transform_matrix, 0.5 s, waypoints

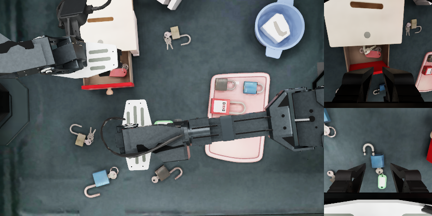R -76 79 43, -2 3 -100, 100 3 -2, 51. L 73 145 130, 1 -28 -96, 5 -96 28, 16. Camera -2 16 869, -2 0 -100, -1 -100 0
right matrix: -0.024 0.999 -0.020 -0.076 0.999 0.025 0.027 0.079 0.027 -0.020 -0.999 0.043; gripper: 0.051
left matrix: 0.999 0.048 0.012 0.073 0.049 -0.960 -0.277 0.145 -0.002 0.278 -0.961 0.130; gripper: 0.016

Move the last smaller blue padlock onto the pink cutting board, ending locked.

right matrix: -0.063 0.998 -0.005 -0.078 0.998 0.063 0.003 0.078 0.003 -0.005 -1.000 0.013; gripper: 0.052
left matrix: 0.999 0.053 0.015 0.073 0.055 -0.959 -0.277 0.145 0.000 0.278 -0.961 0.130
